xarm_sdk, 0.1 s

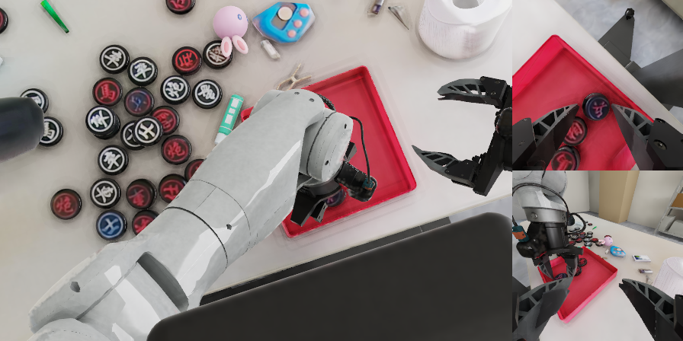R 218 -264 126, 57 67 -47, 76 -65 0, 78. L 189 -122 19, -18 -18 -97, -71 71 0, 53. Camera 86 22 1075, 15 -5 -99, -30 -95 0
right.set_servo_cartesian([218.3, -263.9, 126.5, 179.6, -61.9, 50.2])
right.set_gripper_position(837)
left.set_servo_cartesian([189.1, -121.8, 19.4, 180.0, -15.0, -134.8])
left.set_gripper_position(567)

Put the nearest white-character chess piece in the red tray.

right.set_servo_cartesian([218.3, -263.9, 126.4, 179.5, -61.9, 50.3])
right.set_gripper_position(845)
left.set_servo_cartesian([189.2, -122.5, 28.5, 180.0, -15.2, -134.8])
left.set_gripper_position(579)
